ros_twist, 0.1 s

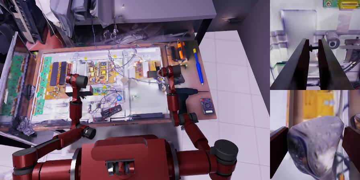R 618 -233 83, 43 1 -90, 0 -100 -1, 61. L 472 294 97, 2 0 -100, -1 -100 0, 9. Camera -4 -47 1244, 40 -1 -92, -7 -100 -1

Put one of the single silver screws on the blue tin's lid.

right_twist: {linear: {x: 0.056, y: -0.276, z: -0.007}, angular: {x: 0.00, y: 0.00, z: 0.00}}
right_gripper: {position: 0.040}
left_twist: {linear: {x: 0.000, y: -0.196, z: -0.002}, angular: {x: 0.02, y: 0.01, z: -1.16}}
left_gripper: {position: 0.000}
